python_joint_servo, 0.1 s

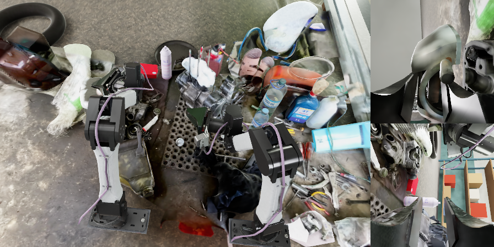R joints 21 116 49 55 -60 -93, 399 37 243, 16 98 -10, 14 8 99, 32. L joints 2 125 83 13 -65 59, 483 433 264, 34 92 -21, -1 -22 -98, 35. Camera -118 21 1012, 52 3 -85, 10 -99 2
right.servo_j([0.358, 2.029, 0.863, 0.958, -1.043, -1.628])
right.gripper.move(0.032)
left.servo_j([0.033, 2.190, 1.444, 0.233, -1.130, 1.034])
left.gripper.move(0.035)

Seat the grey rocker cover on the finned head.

left.servo_j([0.032, 2.219, 1.427, 0.288, -1.245, 1.051])
left.gripper.move(0.000)
